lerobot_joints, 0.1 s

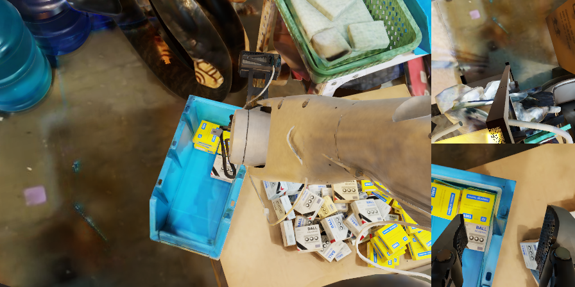R joints 38 -96 -73 -90 117 26 -12, 524 -149 156, 48 -16 -86, -35 -94 -2, 62. L joints 117 15 -147 -106 -14 11 -72, 461 341 474, 54 -14 -83, -29 -96 -3, 121. Camera 186 27 1016, 34 -9 -94, -26 -96 0
{"right_j1.pos": 38.1, "right_j2.pos": -95.9, "right_j3.pos": -72.6, "right_j4.pos": -90.1, "right_j5.pos": 117.2, "right_j6.pos": 25.7, "right_j7.pos": -11.9, "right_grip.pos": 51, "left_j1.pos": 116.7, "left_j2.pos": 14.6, "left_j3.pos": -147.2, "left_j4.pos": -106.2, "left_j5.pos": -14.3, "left_j6.pos": 11.4, "left_j7.pos": -71.6, "left_grip.pos": 100}

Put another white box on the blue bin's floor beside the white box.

{"right_j1.pos": 39.7, "right_j2.pos": -89.3, "right_j3.pos": -76.6, "right_j4.pos": -93.1, "right_j5.pos": 105.8, "right_j6.pos": 22.2, "right_j7.pos": -2.3, "right_grip.pos": 51, "left_j1.pos": 116.7, "left_j2.pos": 14.6, "left_j3.pos": -147.2, "left_j4.pos": -106.2, "left_j5.pos": -14.3, "left_j6.pos": 11.4, "left_j7.pos": -71.6, "left_grip.pos": 100}
